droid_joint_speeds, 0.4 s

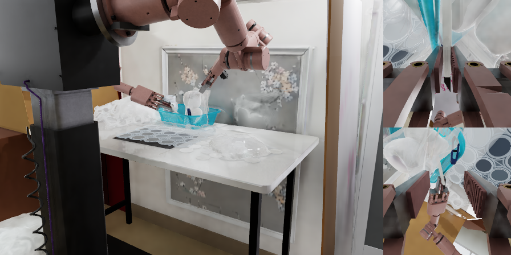R joints -39 86 104 -58 43 92 72, 568 -82 209, 17 68 -71, -84 -28 -47, 39. L joints -139 -95 62 -32 -60 69 -37, 586 116 103, 26 -91 -32, 74 -2 68, 9. Camera -573 -794 358, 80 55 -24, 56 -83 -1

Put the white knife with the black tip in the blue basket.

[0.00, 0.00, 0.00, 0.00, 0.00, 0.00, 0.00, 0.51, 0.02, -0.03, -0.04, -0.07, 0.06, 0.03, -0.03, 0.96]
